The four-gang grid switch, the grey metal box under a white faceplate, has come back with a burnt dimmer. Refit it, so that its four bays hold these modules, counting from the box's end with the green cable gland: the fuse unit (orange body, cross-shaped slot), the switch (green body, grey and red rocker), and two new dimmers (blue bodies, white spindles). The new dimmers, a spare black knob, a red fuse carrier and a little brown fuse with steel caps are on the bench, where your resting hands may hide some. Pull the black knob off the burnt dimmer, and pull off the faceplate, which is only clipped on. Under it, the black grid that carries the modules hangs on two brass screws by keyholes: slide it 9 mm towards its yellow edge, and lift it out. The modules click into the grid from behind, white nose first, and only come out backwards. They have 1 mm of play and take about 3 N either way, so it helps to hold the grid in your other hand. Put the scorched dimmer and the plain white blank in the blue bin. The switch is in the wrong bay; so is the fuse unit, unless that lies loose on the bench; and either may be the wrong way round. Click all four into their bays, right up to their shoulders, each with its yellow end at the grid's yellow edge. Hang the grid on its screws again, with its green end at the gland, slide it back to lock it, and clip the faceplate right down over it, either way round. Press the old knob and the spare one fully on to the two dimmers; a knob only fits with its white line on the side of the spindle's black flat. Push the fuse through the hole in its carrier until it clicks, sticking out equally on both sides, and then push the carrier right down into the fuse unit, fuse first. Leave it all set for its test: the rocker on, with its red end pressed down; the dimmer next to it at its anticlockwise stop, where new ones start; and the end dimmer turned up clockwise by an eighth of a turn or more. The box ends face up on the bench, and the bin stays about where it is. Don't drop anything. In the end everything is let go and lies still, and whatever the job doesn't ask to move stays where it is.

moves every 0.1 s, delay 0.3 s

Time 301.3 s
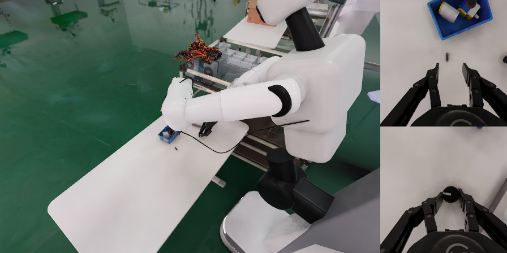C546 R515746465455589496489499599029e610627481 L477717438487597523582498558042e490605364

R506463544502511500490
R509468550501511500490
R508481545501510500490
R506492535501509501490e511499504
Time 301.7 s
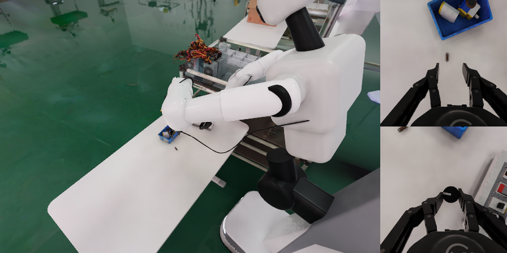C546 R517731475455589501501499600029e614621487 L477717438487597523582498558042e490605364

R505499523500507500490e508504500
R505500518500505500490
R502499514500504500490
R501503509500503500490
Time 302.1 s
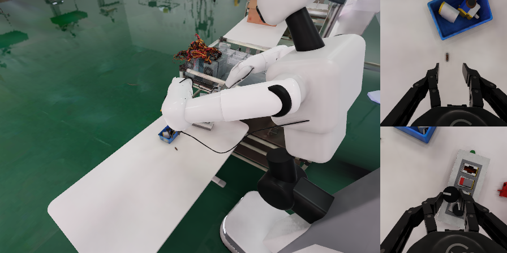C546 R520726488455589507512498599029e618618491 L477717438487597523582498558042e490605364

R500506505500503501490
R499507502
R499506501
R498505503500502500490
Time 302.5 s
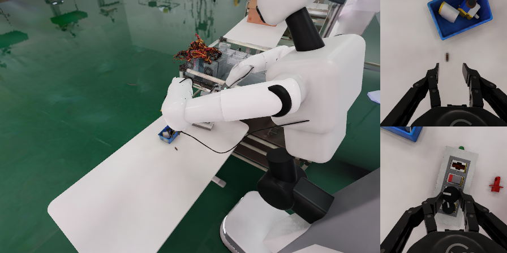C546 R521727494456589510517498598029e619619491 L477717438487597523582498558042e490605364

R498506502
R498505500
R498502499
R497499498
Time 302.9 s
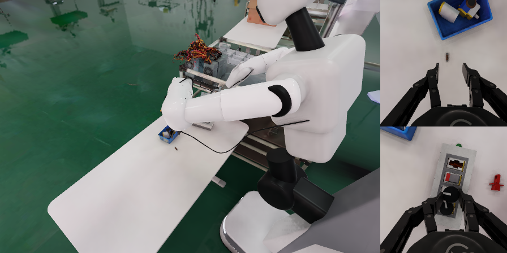C546 R522730495456589511520498598029e619620490 L477717438487597523582498558042e490605364

R497499499
R498499499
R498499499
R498499499
R498499499
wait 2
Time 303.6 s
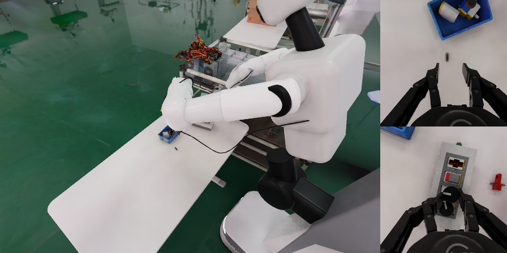C546 R521731495456589511520498598029e619621490 L477717438487597523582498558042e490605364

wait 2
R500502501499500501490
R500504501
R503506502
R503505501
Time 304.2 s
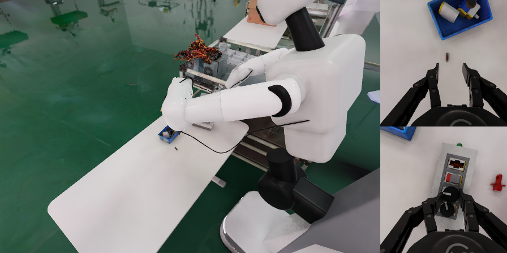C546 R520731495455589510519498598029e619621489 L477717438487597523582498558042e490605364

R502504500
R502504499
R502505499
R501505499
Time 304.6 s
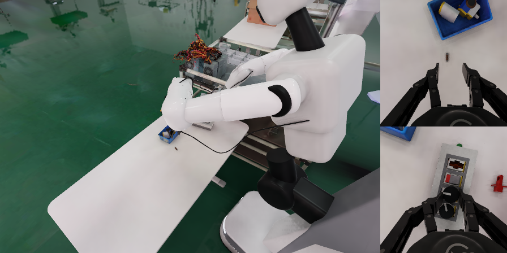C546 R521732495455589510520499598029e619622489 L477717438487597523582498558042e490605364

R501506499
R501507499
R502509499
R502508499
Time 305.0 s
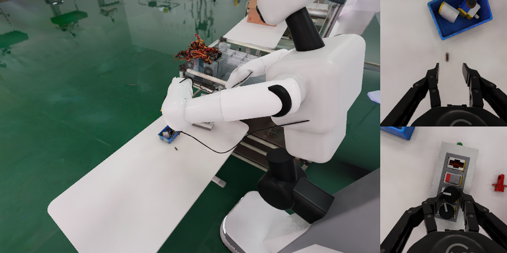C546 R521734495455589510520499598029e619622489 L477717438487597523582498558042e490605364

R503507498
R504507497
R504506498
R503504499
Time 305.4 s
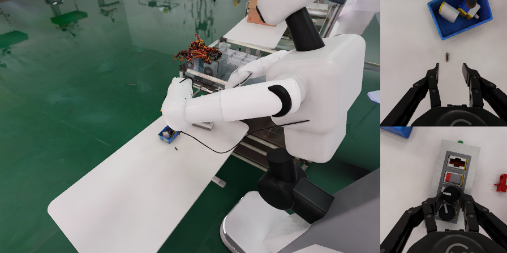C546 R521736495455589510520499598029e619623488 L477717438487597523582498558042e490605364

R503503498
R504503498
R504503498
R504503498
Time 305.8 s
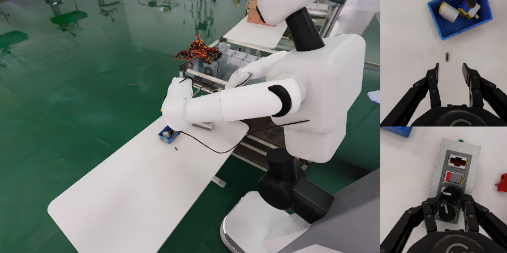C546 R521737495455588510520499598029e619624488 L477717438487597523582498558042e490605364

R503503498
R503503498
R503503498499500499514
R503503498499500499511
R502502499500500499508
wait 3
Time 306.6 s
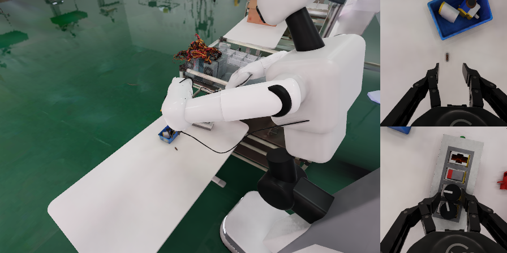C546 R522738495456589510520499598038e619624488 L477717438487597523582498558042e490605364

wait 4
R500490500 L500500500499499501475
R500480500 L500500500499499501475
R499473513502502501500 L499508503500502500484
R500473525504505501500 L496517504
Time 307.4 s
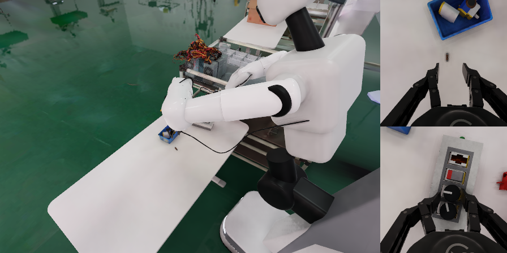C546 R522737494456589510520499598039e619623488 L476717438486597522581498558039e490606364

R500483521503503500500 L500515501500500500500
R502496523504503500500 L501517501501500501500
R506504532506506500500 L499523502502500502500
R507506534506506500500 L499528498
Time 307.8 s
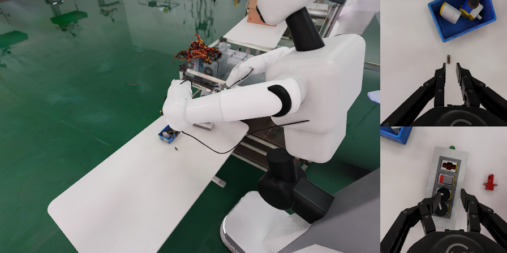C546 R521727500456589514523496597039e620620490 L476721439486596522582498557019e491608365

R506513530505504500490 L500523500501500502500
R504517526504503500490 L501518502502499502500
R505518521503503500493 L502515501501499502500
R503514516503502500500 L501512501
